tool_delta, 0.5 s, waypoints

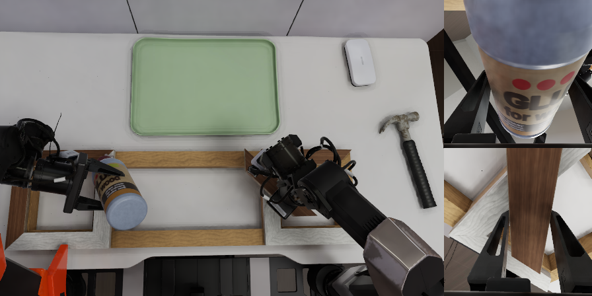R 180 786 71, -5 100 4, 69 0 72, 37. L -170 706 68, 91 39 -16, 34 -47 81, 68. Camera 873, 5 98 22, 100 -6 0

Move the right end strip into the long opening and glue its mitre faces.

R600419509504499430477 L500500500500500500480
